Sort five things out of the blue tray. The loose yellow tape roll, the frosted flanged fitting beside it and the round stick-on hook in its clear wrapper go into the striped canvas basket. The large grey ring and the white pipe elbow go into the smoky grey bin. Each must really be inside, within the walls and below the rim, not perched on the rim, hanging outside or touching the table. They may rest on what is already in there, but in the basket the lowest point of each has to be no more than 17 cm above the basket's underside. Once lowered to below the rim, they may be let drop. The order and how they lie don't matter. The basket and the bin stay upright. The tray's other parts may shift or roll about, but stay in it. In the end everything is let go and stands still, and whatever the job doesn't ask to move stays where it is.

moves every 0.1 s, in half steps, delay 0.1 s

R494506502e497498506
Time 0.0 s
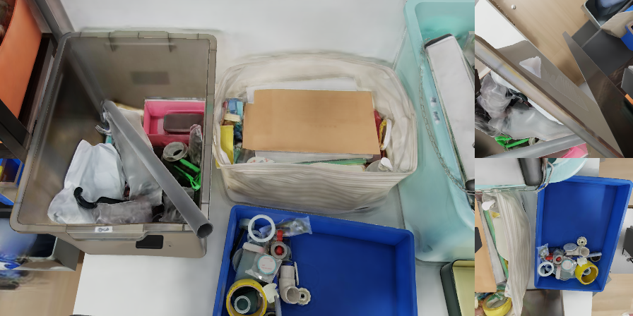C561 R591632317504600499492499400082e659577271 L385657329500600498430501571082e326643308

R477526510500502496500e482496526
R456552520497504490500e462492549
R436576521497504488500e442490571
R421600521499502486500e425494585
R411622514500500482500e406498596
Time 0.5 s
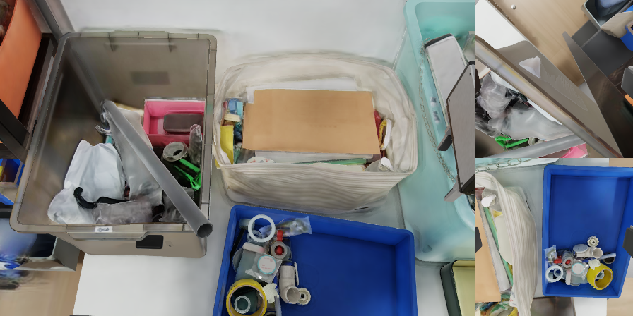C561 R580645323510599500487501401082e650576281 L385657329500600498430501571082e326643308

R402638500502500482500e386506602
R398650484503496484500e374514599
R399656468503492486500e361524592
R403656450503488488500e352532583
R410650431503486492500e349538567
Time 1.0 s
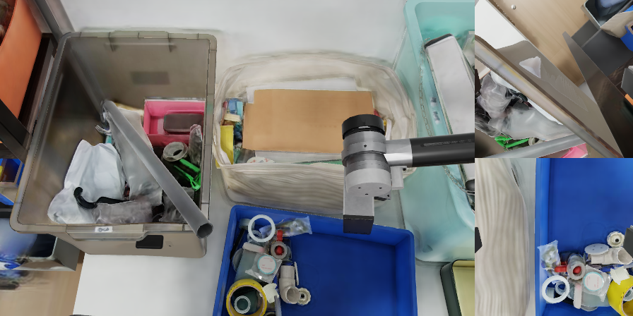C561 R554684321523597505488508401082e619579305 L385657329500600498430501571082e326643308

R419640417502484496500e350544553
R428626410500482498500e355546536
R440610407498482500500e365544523
R452592410496482500500e383540512
R463570423496484500500e402534502
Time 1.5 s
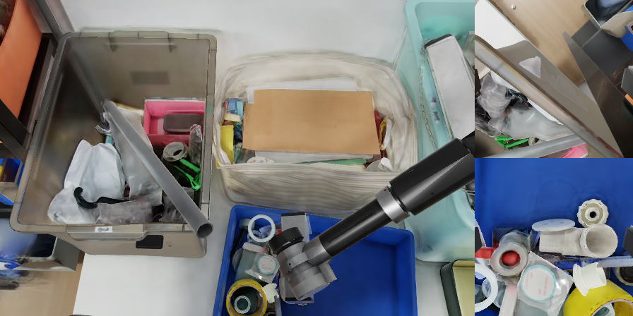C561 R534719300523597510502510400082e583589317 L385657329500600498430501571082e326643308

R473548440496488502500e428524498
R485526463498494500500e460516497
R495510482e482510500
R495502492
R496500496
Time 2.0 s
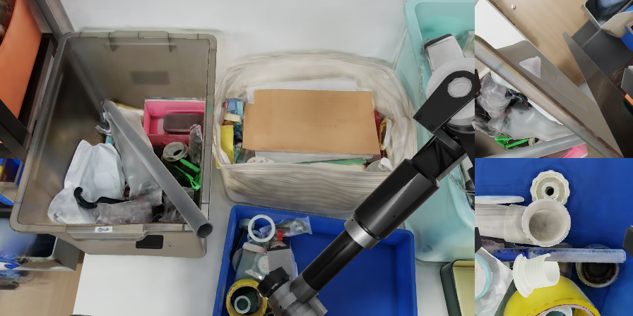C561 R530728289522597509508508401082e569594317 L385657329500600498430501571082e326643308

R496500496
R498500496
R496500496
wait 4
R502510504502500502474
R505520510502500502474
R506514505500500500493e533548513
R504516504e539560515
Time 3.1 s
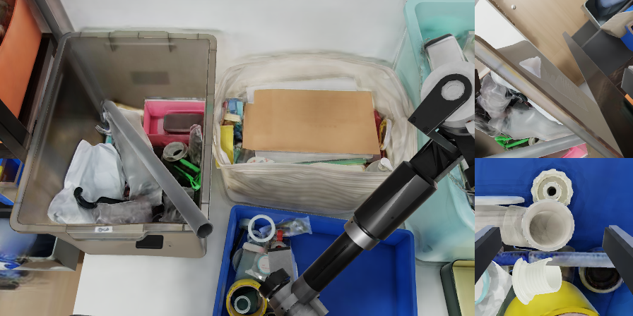C561 R531730290522597511508509401058e569596318 L385657329500600498430501571082e326643308

R502526502502502502500
R504516502
R506516499e525544506
R504524502e533558507
R502518496
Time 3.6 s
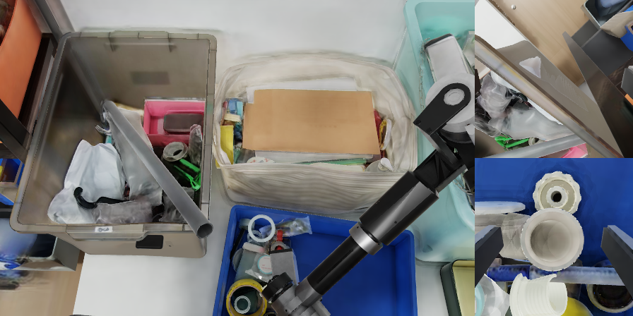C561 R532735291522597512508511401057e576608320 L385657329500600498430501571082e326643308

R502510500
R502508502e520528500
R502504500500500500464e518526500
R502504496498500500464
R500500500500500500484
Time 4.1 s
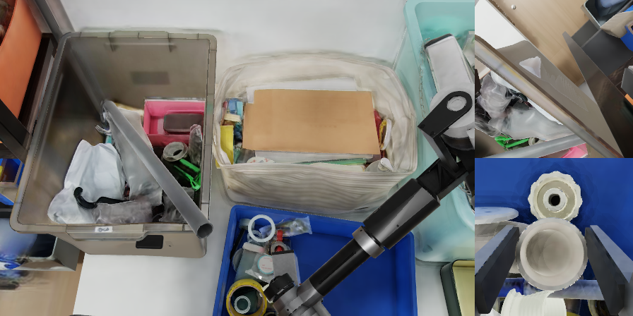C561 R533738291522597512508510401037e580614320 L385657329500600498430501571082e326643308

R500500500500500500484
R500500500500500500484
R500472500
R500444500
R495418514500500504490
R492398525503500508490e550428494
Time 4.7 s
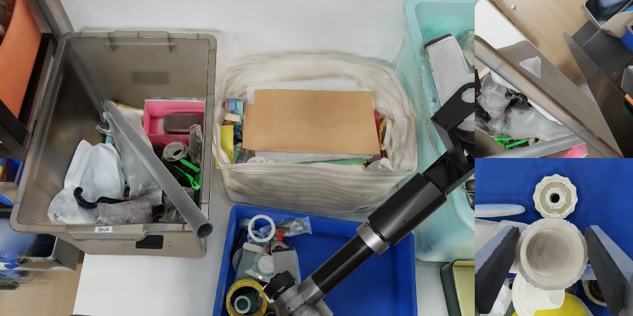C561 R532730291521597511508510401037e582608320 L385657329500600498430501571082e326643308

R488398545505500510490e555426489
R483406560503500510490
R478410570503502510490
R474414574503502510490
R470418575505502510490
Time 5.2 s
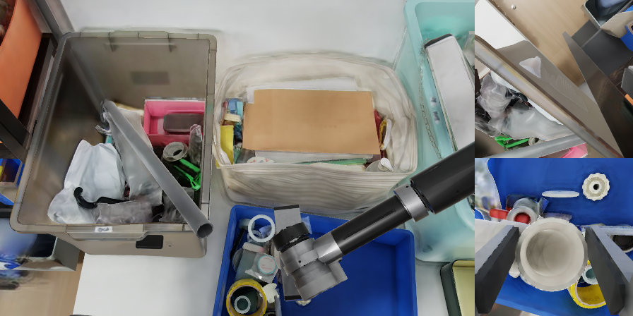C561 R528704304513598513508512401037e594590316 L385657329500600498430501571082e326643308

R466420577505502510490e516448481
R460424576503500510490e509452483
R458424578503500510490
R456426574503502510490
R452428572505502510490
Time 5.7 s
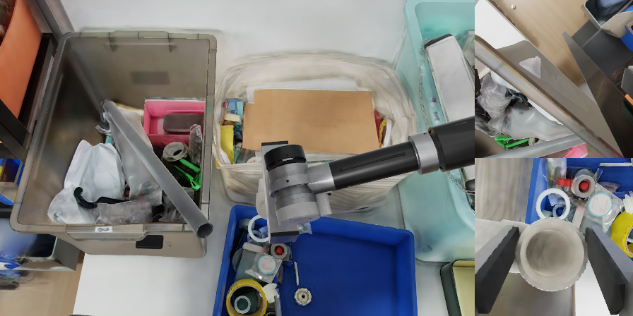C561 R516681327503599516506516401037e597579312 L385657329500600498430501571082e326643308

R446430571503500510490
R441432567503500510490
R437432564503500508490
R433434562503500508490
R426436556503500510490
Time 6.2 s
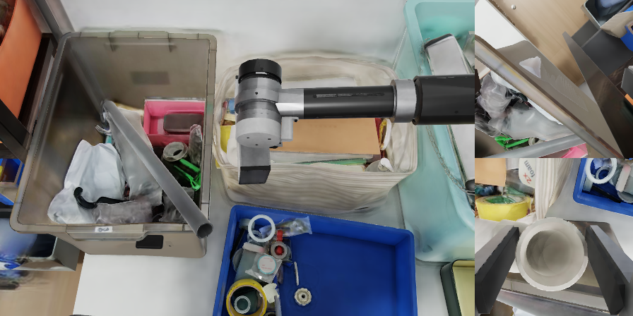C561 R501663346495598519504519402037e590576312 L385657329500600498430501571082e326643308

R426438550503500510490
R437452537503500508490
R450464526501500506490
R473482512
R492496503
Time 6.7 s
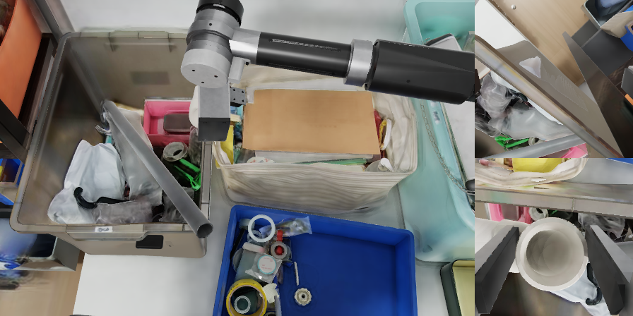C561 R487651355489597520503521402037e579576312 L385657329500600498430501571082e326643308

hold
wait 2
R487512511500500502490e490512505
R455544542501500508490e467548517
R426584571501500512490e442590525
R412616580501500514490e426616522
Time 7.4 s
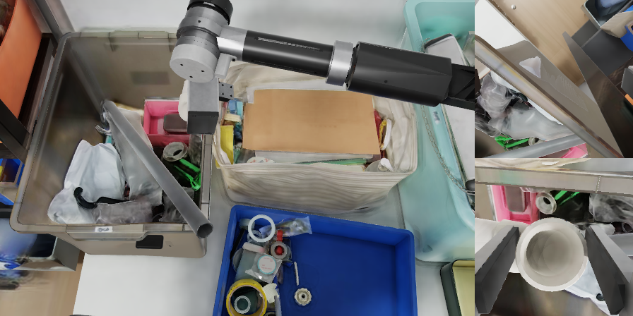C561 R479657362485597521502522402037e574583314 L385657329500600498430501571082e326643308

R416628571503500512490e425620512
R436616550503502508490e434602502
R462578523e458564498
R486532505e484526497
R496506498
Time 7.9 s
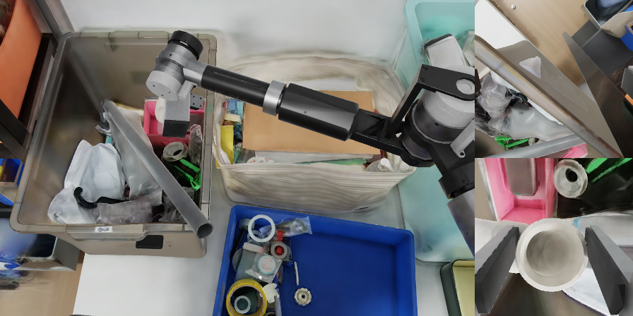C561 R464683377478595524500525403037e559607317 L385657329500600498430501571082e326643308

hold
hold
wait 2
R500500500500500500519
R500500500500500500519
R500502500500500500505
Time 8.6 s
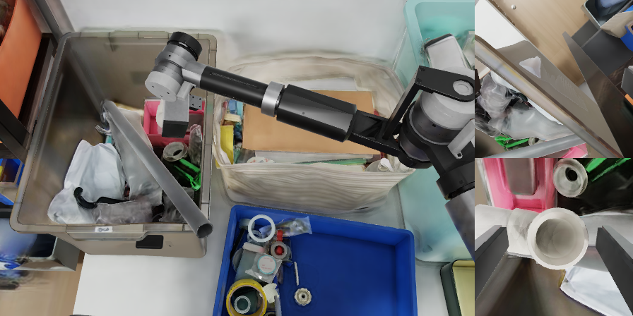C561 R464683377478595524500524403053e558607316 L385657329500600498430501571082e326643308

R500500500
hold
hold
R504476498
R506450496
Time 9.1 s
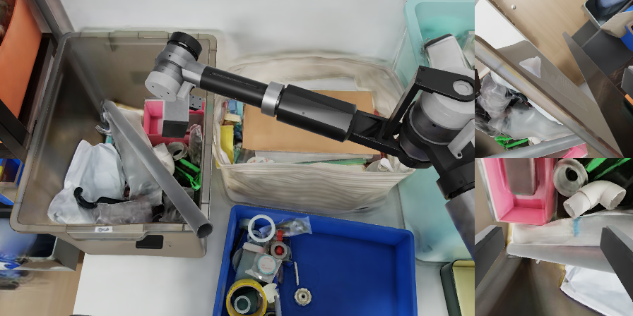C561 R463682377478595524500524403055e560606317 L385657329500600498430501571082e326643308

R529434484
R554430471
R572434468500500500486
R579438461500500502486
R581440461e598468500
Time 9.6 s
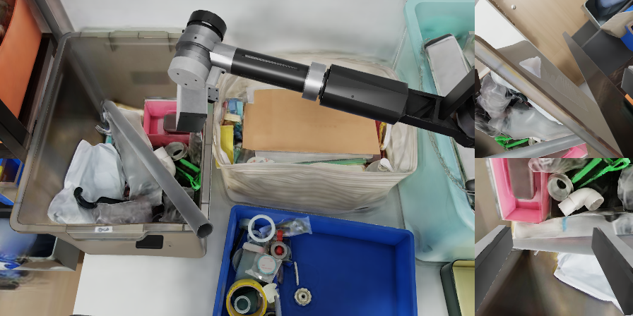C561 R475666369477595523501524403044e574596317 L385657329500600498430501571082e326643308

R581440461e592468494
R579442459
R579440461
R577440461
R577442461
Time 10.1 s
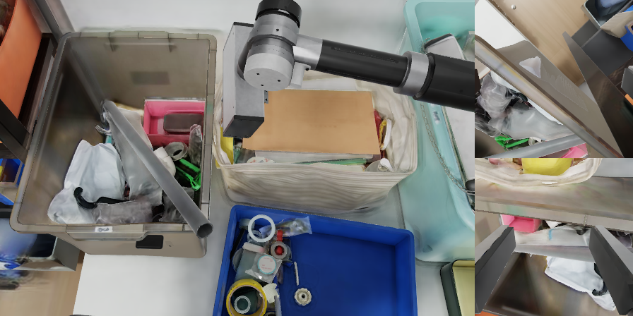C561 R496650357477595523501524403042e598587315 L385657329500600498430501571082e326643308

R562454471
R546464478
R525480490
R506494499
hold
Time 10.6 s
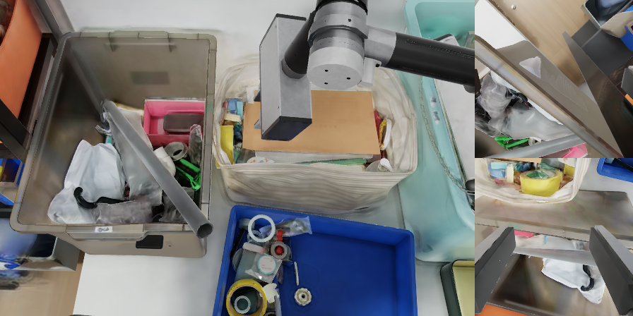C561 R509641350477594523500524403042e611582310 L385657329500600498430501571082e326643308

hold
R495524492498496496500e492504505
R483590467489488489500e473516514
R476666428478478482500e452532524
R483720391470470476500e434546530
R502742361464466473500e420554531
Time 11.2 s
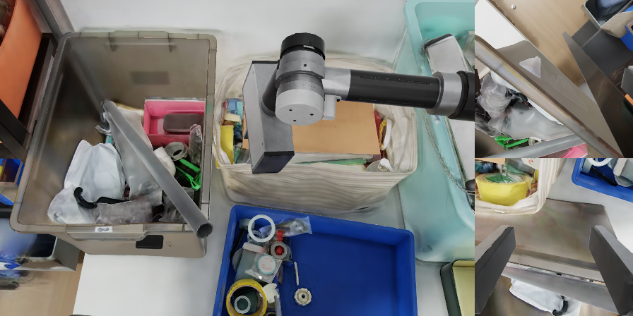C561 R505666340484598510513512402042e603586313 L385657329500600498430501571082e326643308

R527738343463466471500e414556525
R547712343468468473500e415554519
R556672361472472478500e423548513
R555622391481478484500e440538507
R539568437489488489500e464524503
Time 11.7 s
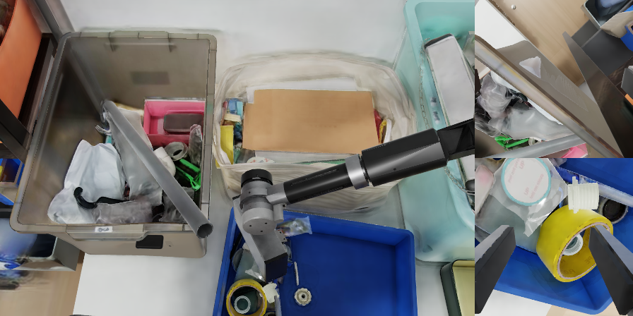C561 R514722301508597479540477411042e583599319 L385657329500600498430501571082e326643308

R514524477496496494500e484510501
R502504496
hold
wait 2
R502512500500496500500
R502522498
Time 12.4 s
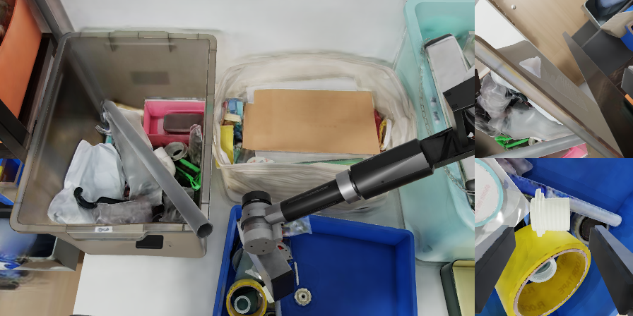C561 R517728295513596476542473414042e579602319 L385657329500600498430501571082e326643308

R500518496500496502500
R502516496e514534503
R504518496500496500500e514540505
R501518494
R500510496
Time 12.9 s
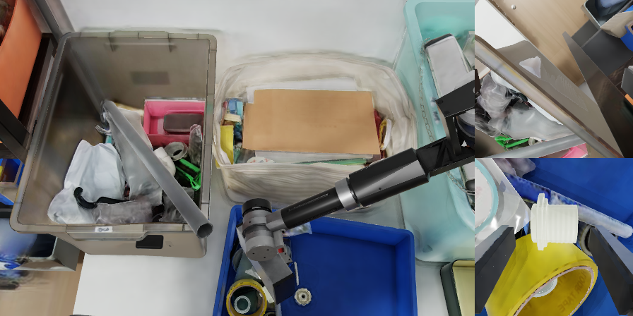C561 R518733295513596477546473415042e581609320 L385657329500600498430501571082e326643308

R502510496
R502512496e512530501
R502514498e514534501
R502512496
R502508496
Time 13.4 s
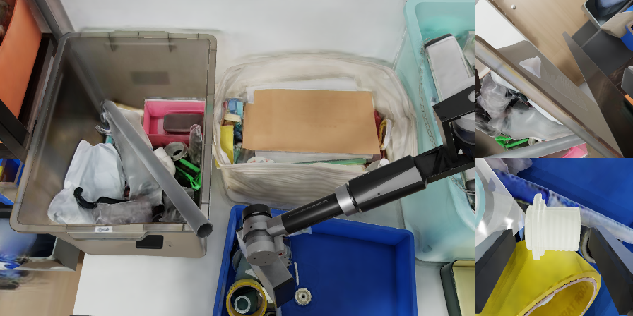C561 R518736294513596477547473416042e582614320 L385657329500600498430501571082e326643308

R502506498
R500506498e508522499
R500504500500498500476e508520499
R498502498498500500476
R500500498500500500489
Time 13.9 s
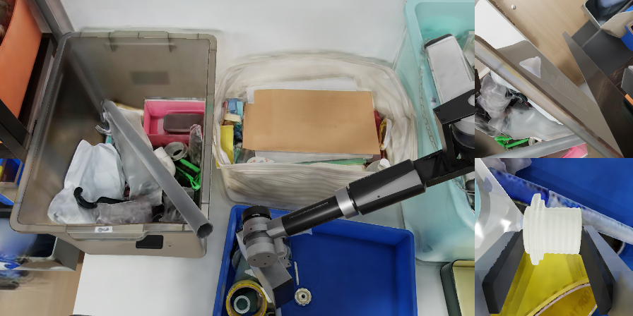C561 R518737294513596477546473416030e583617320 L385657329500600498430501571082e326643308

R500500500500500500489
R500500500500500500489
R500494500
R498488502
R497482506
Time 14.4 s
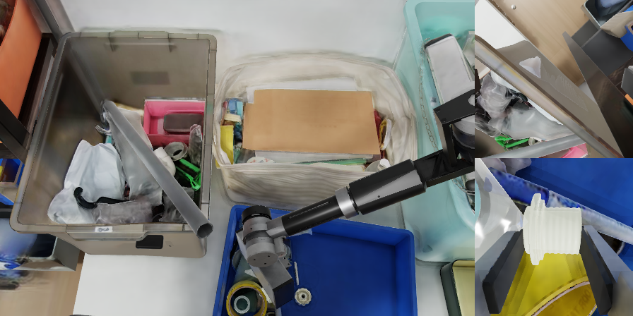C561 R518737294513596477546473416030e583616320 L385657329500600498430501571082e326643308

R497476506
R498484504e510504499
R500496502e508512499
hold
hold
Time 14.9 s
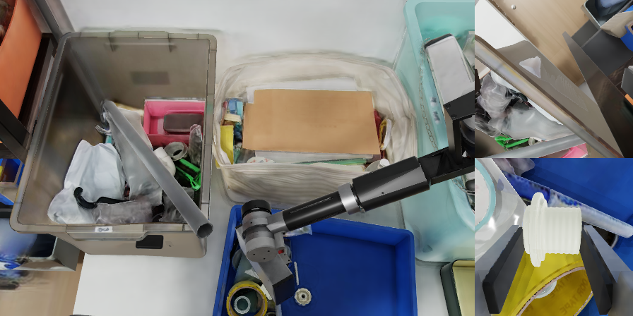C561 R518733295513596477546473416030e585615320 L385657329500600498430501571082e326643308

hold
R497474508
R493448515502502500490
R489426537508508501490
R491412555512512503490
R494412569512512505490
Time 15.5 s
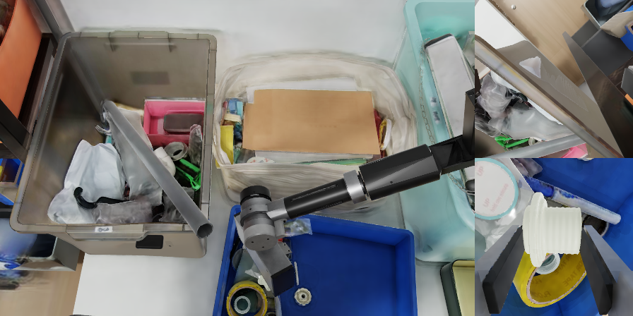C561 R516721300512597479544476413030e586607320 L385657329500600498430501571082e326643308

R494416575512514505490
R495422581512514503490
R493424583512512503490
R491426585514514503490
R493430587514514503490
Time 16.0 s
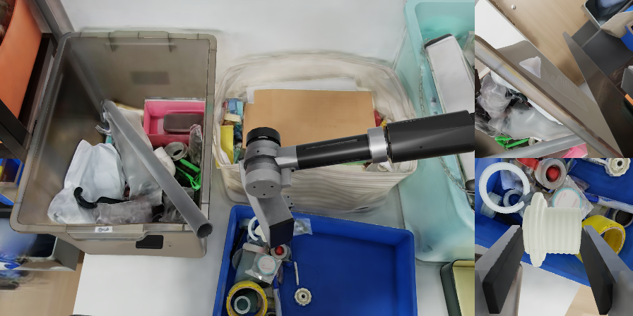C561 R515699320507599490533488406030e592593317 L385657329500600498430501571082e326643308

R491432587512514505490
R489432589512514505490
R489436589512512503490
R487438587512512503490
R490452569510510503490
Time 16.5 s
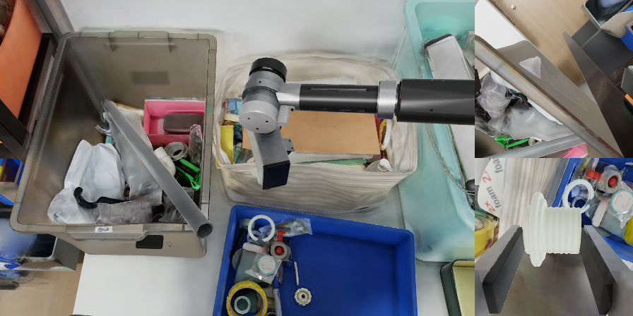C561 R513681345503600501520501402030e592585315 L385657329500600498430501571082e326643308

R492466553506508501490
R496482526
R497496506
hold
hold
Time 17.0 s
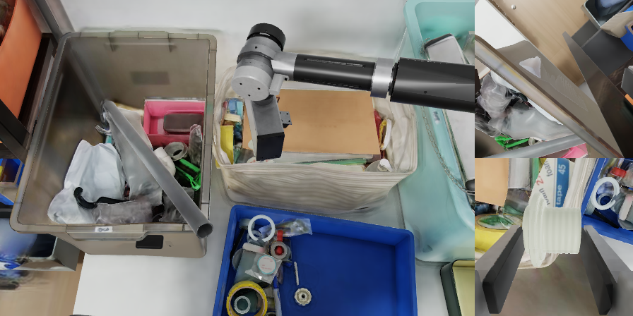C561 R511675354502600505515505401030e589583315 L385657329500600498430501571082e326643308

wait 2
R502520522504504502490e500512504
R509568578510516505490e495542514
R525620628517526507490e490574521
R542646643522526504490e488592523
R550636622520520502490e489586517
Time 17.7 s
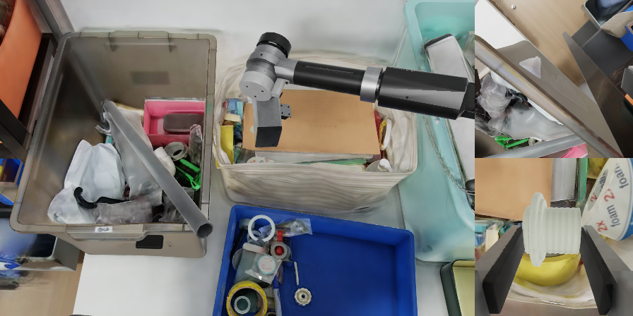C561 R514692375499599517502517401030e588592317 L385657329500600498430501571082e326643308

R538592573512512501490e493558509
R518536525504506498490e496524502
R502508502
hold
hold
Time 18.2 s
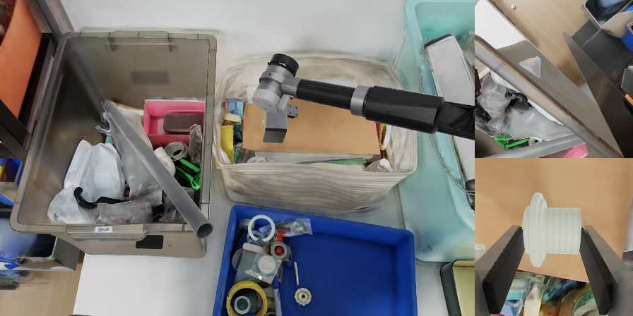C561 R521708389501597524495524403030e586604319 L385657329500600498430501571082e326643308

hold
R500500500500500500521
R500500500500500500521
R500500500500500500505
hold
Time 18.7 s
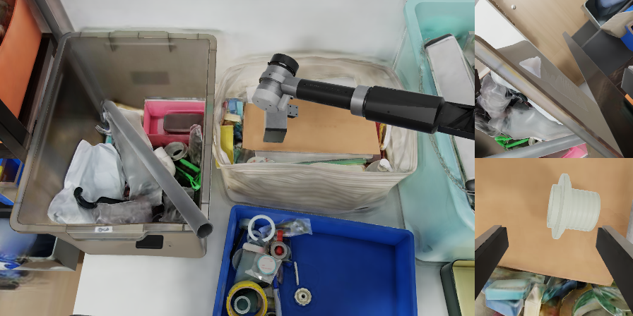C561 R521708389501597524495524403051e586603319 L385657329500600498430501571082e326643308

hold
hold
R500474496
R499448494
R510432473502494500500
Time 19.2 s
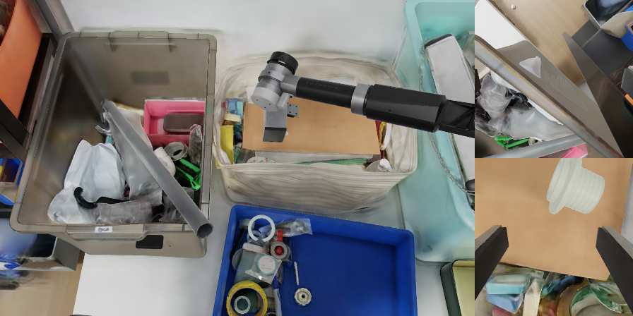C561 R520705388501597524495524403051e588601319 L385657329500600498430501571082e326643308

R520426450502488498500
R533430437500486498480
R540438428500484498480
R546440426500484498494
R546440426500484496500
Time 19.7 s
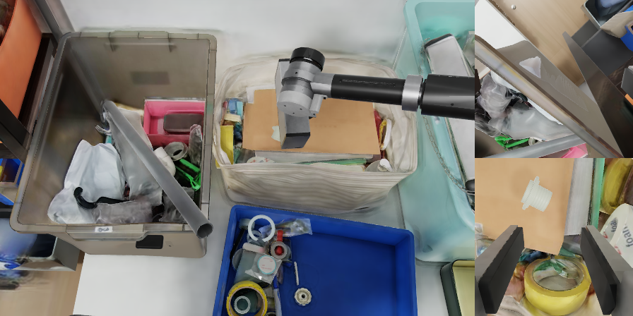C561 R527687371499597524507524403032e602585313 L385657329500600498430501571082e326643308

R548440428500484496500
R548440428500484498500
R548440430500484498500
R550440430500484498500
R550440432500484498500
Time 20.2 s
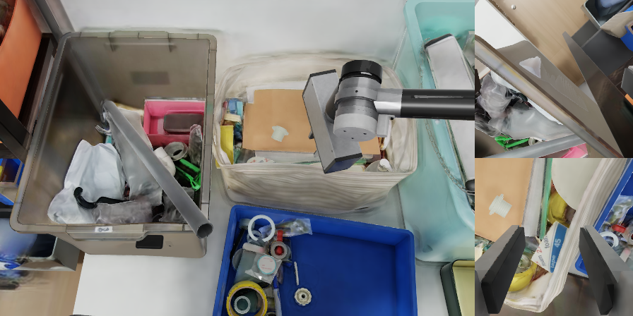C561 R540672350499597522523522405031e619571302 L385657329500600498430501571082e326643308

R549442434500484498500
R538454449500488498500
R529464461500492498500
R516482481
R504496498
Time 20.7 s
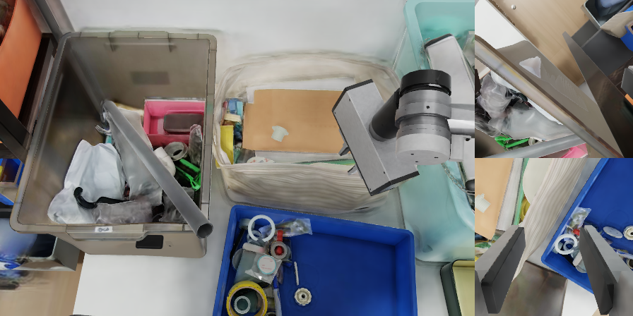C561 R550660336498598521534520408031e632563290 L385657329500600498430501571082e326643308

Re498492494
Re498492494
hold
hold
hold
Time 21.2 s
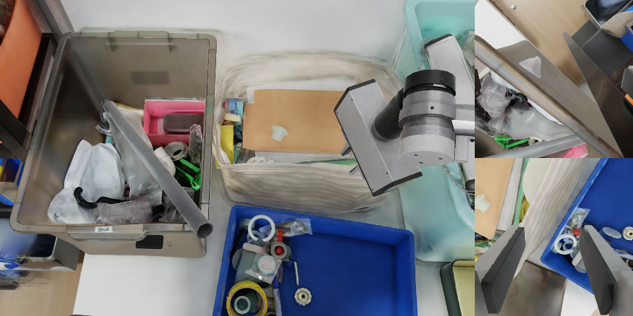C561 R550660336498598522534521408031e630563290 L385657329500600498430501571082e326643308

R492514503500494498500e489500509
R469554511498478494500e457512538
R441608517493460489500e416528569
R419652513491444483500e377546591
R403680498491430483500e351566593
R392690479491422485500e340580582
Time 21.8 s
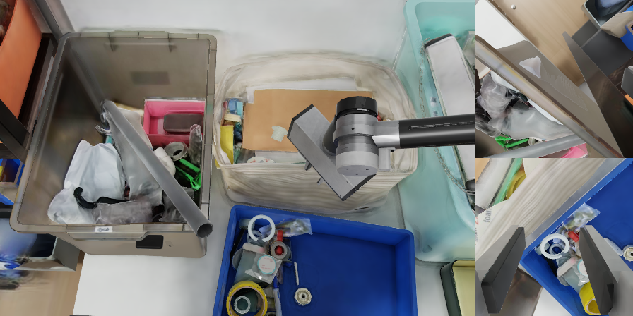C561 R535685340500599517567513427031e612570304 L385657329500600498430501571082e326643308

R391682463495422486500e339588562
R396656453497428490500e355584540
R416618451497442492500e385570520
R447570466498466496500e428542508
R481526486498488500500e474514502
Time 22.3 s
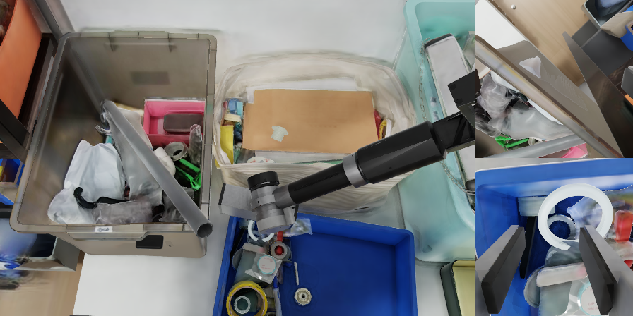C561 R509725330499599513598503481031e577589317 L385657329500600498430501571082e326643308

R498504498
hold
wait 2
R501510506500500498500
R501518510
R501522508500500496500e511544511
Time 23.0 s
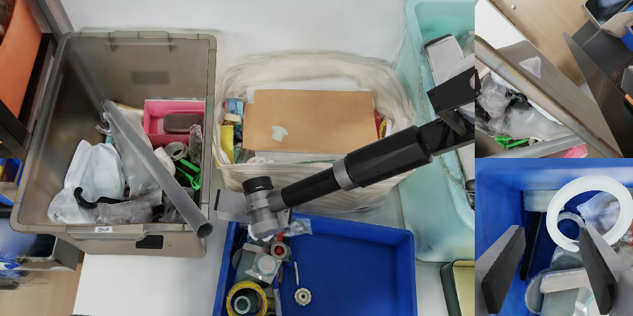C561 R508728331499599513599503484031e574592317 L385657329500600498430501571082e326643308

R502524506e515554511
R498526500
R500526502500500498500
R500526502e506544505
R500524500e517550507
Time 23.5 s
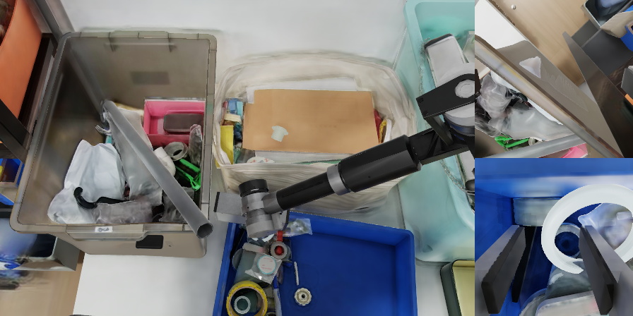C561 R509734332502599513599500484031e575601319 L385657329500600498430501571082e326643308

R500520498
R500512500
R500506502500502500469
R500502500500500500470e508516501
R500500500500500500493e510514501
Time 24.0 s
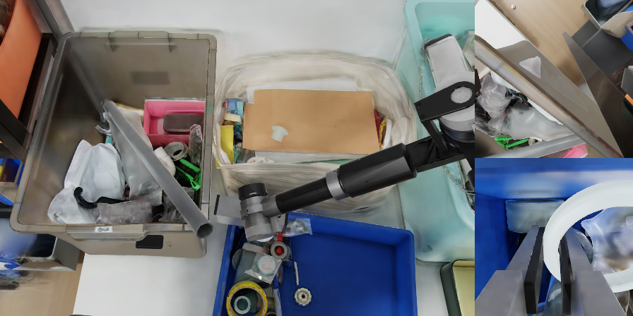C561 R509738332502599513599500484008e577608320 L385657329500600498430501571082e326643308

R500500500498500500494
R500500500500500500494
R500474500
R500448496
R516426505500514504494
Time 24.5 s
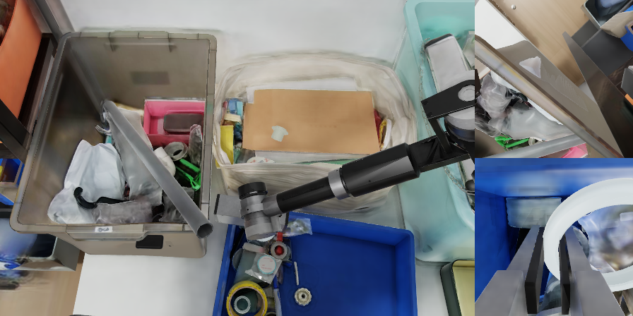C561 R509734332502599513599500484007e580607320 L385657329500600498430501571082e326643308

R537412509499526508494e576450494
R544404518501530510494e589448488
R542404525501534512494
R531402532501534512494
R517400537501534512494
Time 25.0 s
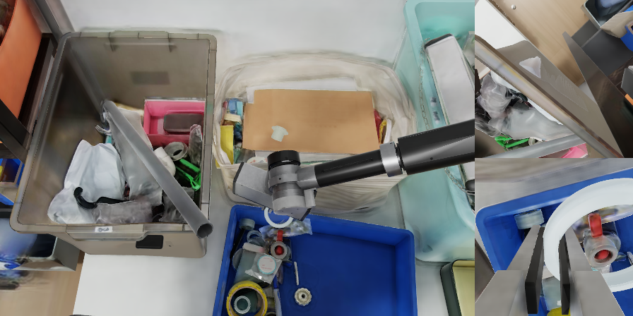C561 R518711335498599513591507459007e595592317 L385657329500600498430501571082e326643308

R495400539501534512494
R479402540501532512494
R463406539501532512494
R451410540501534512494
R441418537501532512494
